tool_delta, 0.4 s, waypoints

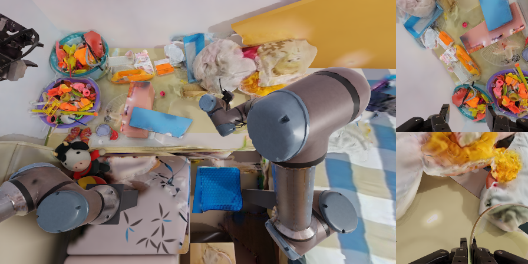R 205 844 421, 51 81 28, 64 -14 -76, 7. L -438 337 335, -13 76 64, -52 49 -70, 53. Camera 942, 1 95 32, 100 -1 0

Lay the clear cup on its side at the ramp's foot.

R505501493500500500493 L500500500500500500499
